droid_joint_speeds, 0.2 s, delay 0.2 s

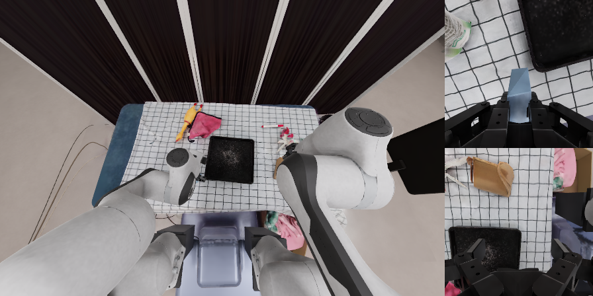R joints -1 -41 0 -153 0 112 46, 330 -254 323, -1 -1 -100, -100 3 1, 85. L joints 13 -10 -37 -164 -15 155 -35, 332 125 104, -1 0 -100, -34 -94 0, 15. Camera 194 -15 852, 38 1 -92, 3 -100 0

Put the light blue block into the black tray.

[0.00, 0.00, 0.00, 0.00, 0.00, 0.00, 0.00, 0.00, 0.10, 0.33, -0.19, 0.34, 0.50, -0.05, -0.56, 0.94]
